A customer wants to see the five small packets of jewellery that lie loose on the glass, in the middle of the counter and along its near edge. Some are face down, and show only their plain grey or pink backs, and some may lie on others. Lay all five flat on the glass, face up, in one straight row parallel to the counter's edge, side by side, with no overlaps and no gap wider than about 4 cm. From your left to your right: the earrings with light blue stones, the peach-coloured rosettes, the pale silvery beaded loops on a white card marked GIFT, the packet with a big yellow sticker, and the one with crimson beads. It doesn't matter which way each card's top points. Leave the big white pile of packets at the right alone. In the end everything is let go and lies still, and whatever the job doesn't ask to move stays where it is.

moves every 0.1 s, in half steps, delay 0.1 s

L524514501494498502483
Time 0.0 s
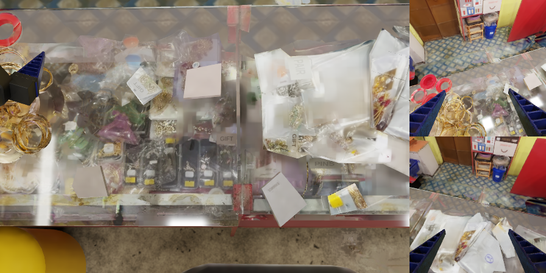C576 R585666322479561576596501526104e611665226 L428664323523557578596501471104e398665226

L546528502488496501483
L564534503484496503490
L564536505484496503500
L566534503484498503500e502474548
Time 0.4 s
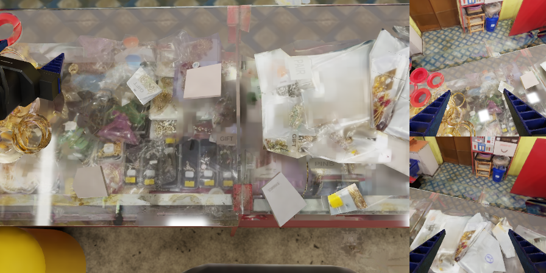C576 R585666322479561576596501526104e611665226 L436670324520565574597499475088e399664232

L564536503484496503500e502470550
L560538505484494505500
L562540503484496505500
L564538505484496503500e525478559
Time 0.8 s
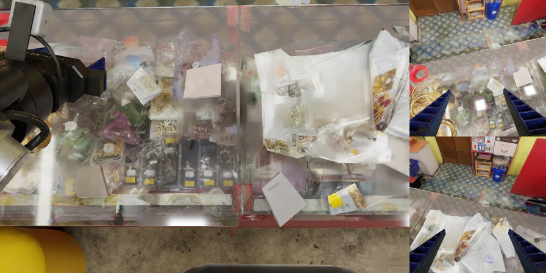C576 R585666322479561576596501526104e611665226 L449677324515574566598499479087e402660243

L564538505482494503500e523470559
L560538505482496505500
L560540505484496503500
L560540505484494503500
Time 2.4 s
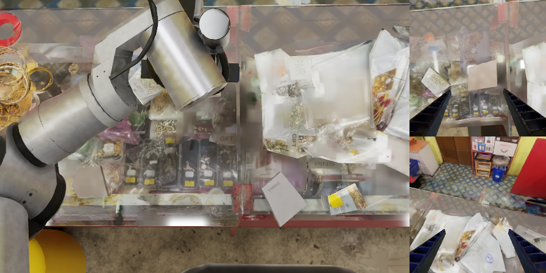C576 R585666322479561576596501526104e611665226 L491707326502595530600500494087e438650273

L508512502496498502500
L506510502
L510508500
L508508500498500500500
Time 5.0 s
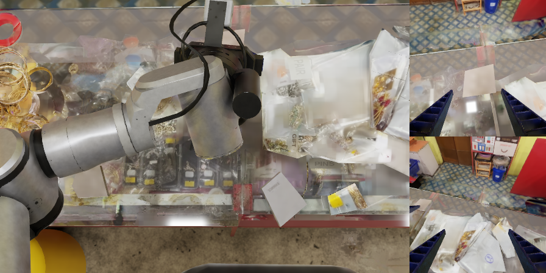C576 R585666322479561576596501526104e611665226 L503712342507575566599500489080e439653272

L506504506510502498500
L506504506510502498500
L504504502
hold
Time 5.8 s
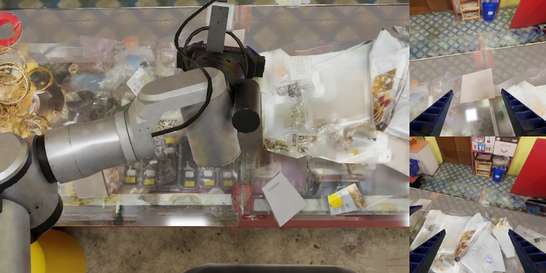C576 R585667322480562576597501524102e611665227 L505713343511571569599499486080e438654271

R444534495488518503493 L485456565487504473500
R441538477486520503500e507482522 L484452553487504475500
R451528478488516501500e519470515 L488454543491504480500
R455530474488516499500 L485450527489504479500
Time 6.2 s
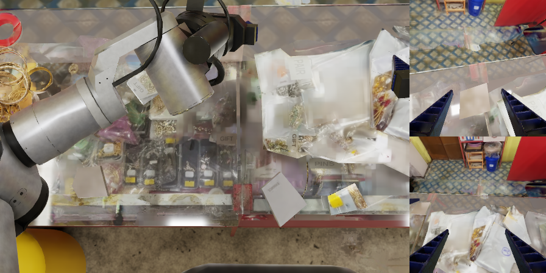C576 R575673321490568572599507508093e609664233 L504705353527575561596480482080e433648272

R449536468486520503500 L483440513487504475500
R451530472488514503500e497484532 L483442513491504480500
R455528472490516502500e500476534 L484448499491504480500
R456532464488520501500 L485442485487506475500
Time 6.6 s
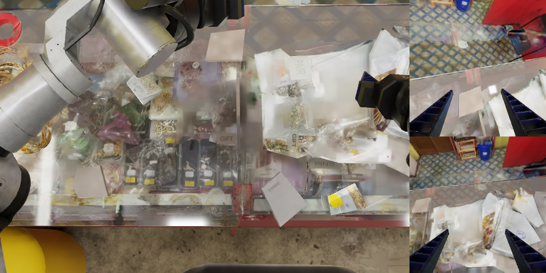C576 R567680315498574567599509493093e609661239 L502695355541574553591464481080e428644272

R455530468488514503500 L485448485489504479500
R457528468488516503500e510442547 L485454475489504481500
R456534462486522501500e511418561 L486456461487508477500e467510480
R463528468488514499500 L483460469489506479500e471512481
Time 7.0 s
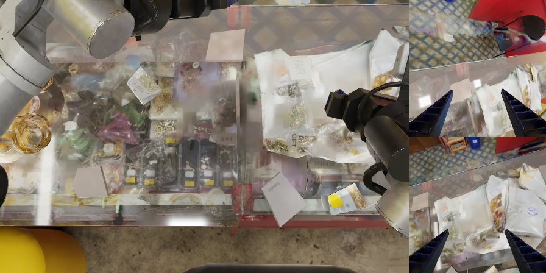C576 R558686308505580559596512476093e608654247 L500685350555571544583448481080e421642270

R464528466488514499500 L488468461489504479500
R460534460486522503500e473446559 L488468447487506477500
R465530468488516499500 L488474453489506479500
R467528468488516499500 L490482451489506479500
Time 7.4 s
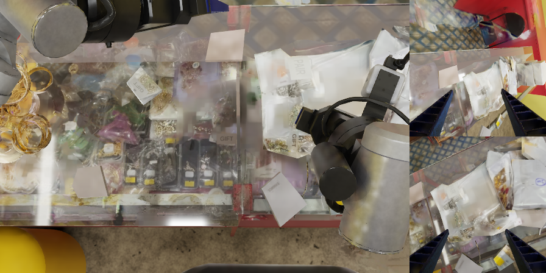C576 R550693300511586550592511462093e604644258 L498678341567565535573434483080e414645266

R460534458486522503500e458474544 L493486440487508477500
R466528466490518502500 L490492447489506481500
R468530466488516501500 L492498450489506479500
R464534456486522503500 L497504440487508477500
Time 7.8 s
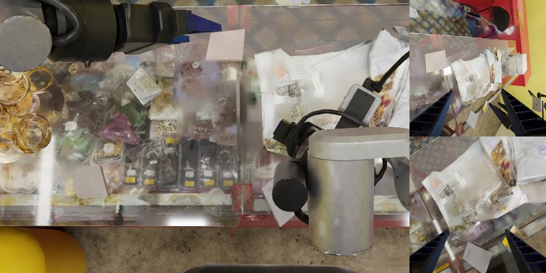C576 R542699292515590541586509449093e596640266 L497675330578556527561422486080e409649260

R468530462488518501500e463492524 L494508450489506481500
R472528463488516501500 L495504476494502492500
R472530463488518503500 L498500494
R474528463488518503500
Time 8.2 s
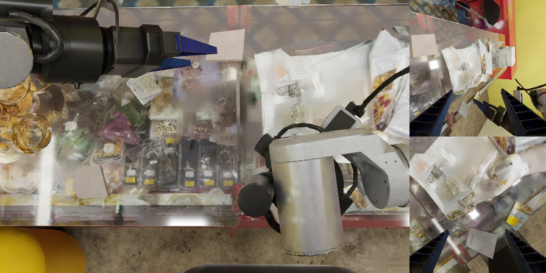C576 R535705284518594530577506437093e588641270 L496676322585549521552415489080e406653254

R485520475492512502500e483480515
R491516480494508500500e489468516
R497512484496508498500
R493514482496508500500
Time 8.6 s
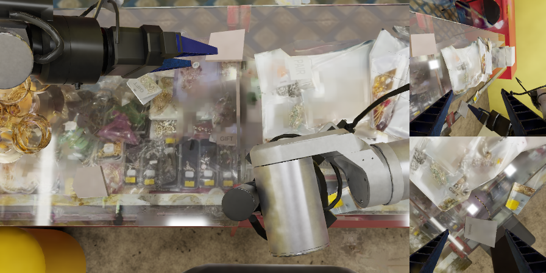C576 R532709279519595523571503430093e585639272 L496676322584549521552415489080e406653254

R495512484496506502500e494480508
R497510486496506502500e495468512
R500506494
R498506492498504500500
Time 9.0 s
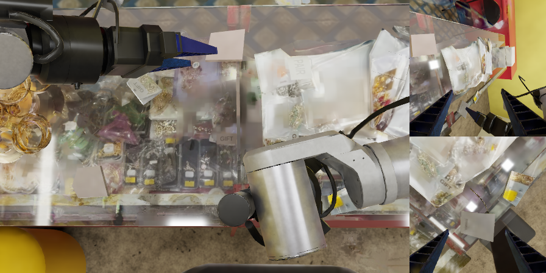C576 R531711276519596520568502427093e583636274 L496676322584549521552415489080e406653254

R496506492e492474510
R496506492496504500500e489464512
R500504496
R500504498
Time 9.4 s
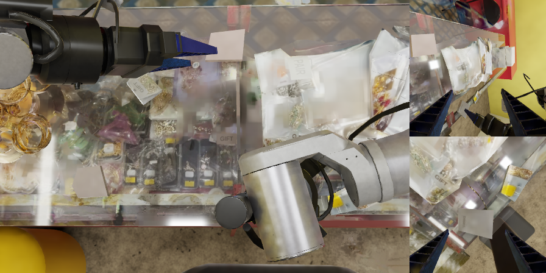C576 R530712274519597517566500425093e582633275 L496676322584549521552415489080e406653254

hold
Re498484504
Re498484504
hold
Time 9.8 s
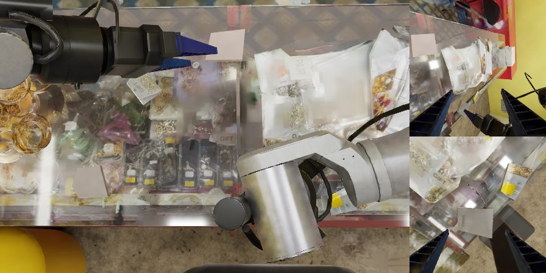C576 R530713273519597517566500425093e581632276 L496676322584549521552415489080e406653254

hold
hold
hold
R498520504
R498542506
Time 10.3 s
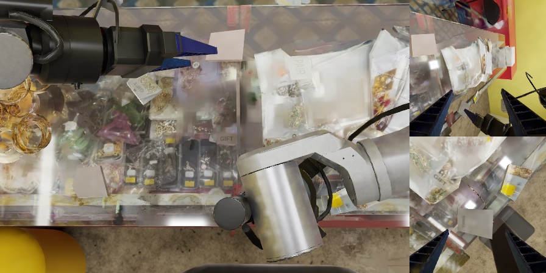C576 R530713274519597517566500425093e581631276 L496676322584549521552415489080e406653254

R498544502
R500536498
R500524498
R500520496e496496502
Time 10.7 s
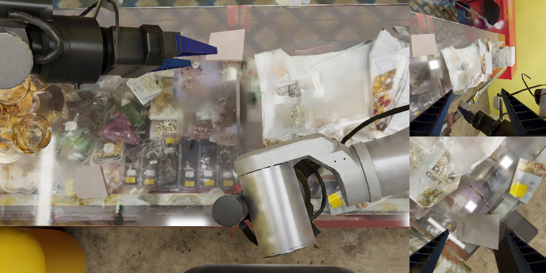C576 R529720275519597517566500424093e580635275 L496676322584549521552415489080e406653254

R498510498500500500462e496490504
R500502500500500500462
R500500498500500500475
R500500498500500500485
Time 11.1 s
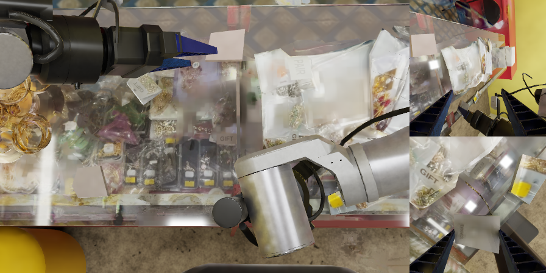C576 R529722275519597517565500424071e580634276 L496676322584549521552415489080e406653254

R500500498500498500485
R500500498500498500485
R500490498
R500478498
R500464502
R498454502
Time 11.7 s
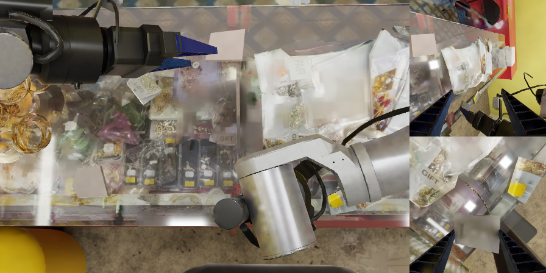C576 R530720274520597517566500425071e580633276 L496676322584549521552415489080e406653254

R496470502
R496490502
hold
hold
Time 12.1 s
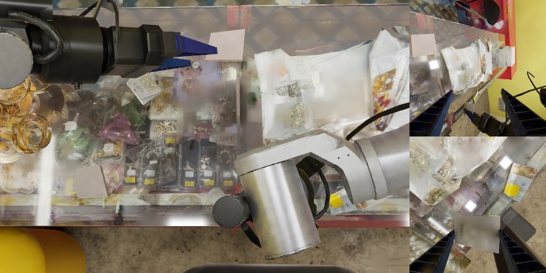C576 R529715274519597517566500425071e581630276 L496676322584549521552415489080e406653254

R496480506498502510490
R491462512495504522490
R489458522493506532490
R485462521492508536490
R485466525492510538490
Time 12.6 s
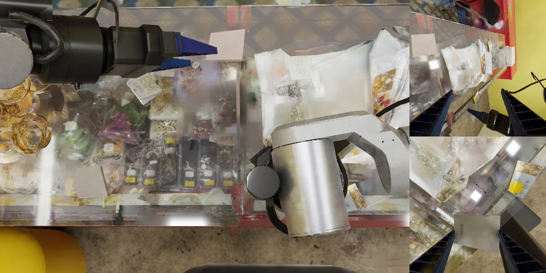C576 R528708277503599513563508423071e592626272 L496676322584549521552415489080e406653254

R485466525492508538490
R487468529492508538490
R485468531492508538490
R486468533492510538490
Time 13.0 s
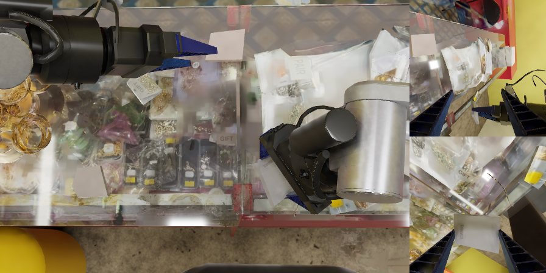C576 R524701282477597507556519419071e606624262 L496676322584549521552415489080e406653254

R486468535492510538490
R486470535490510536490e530522465
R486472535490510536490e523528469
R484472535492510538490
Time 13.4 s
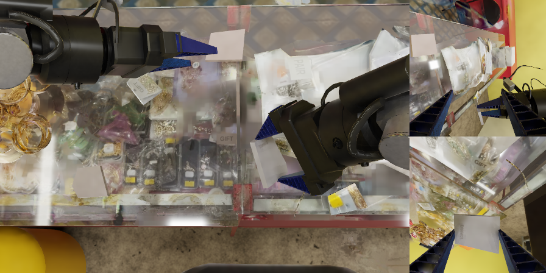C576 R520695287452588502545527415071e613626255 L496676322584549521552415489080e406653254

R486472537492512538490
R486472537490510538490
R486472537490510538490
R484472537492510538490 L495500484501504486500
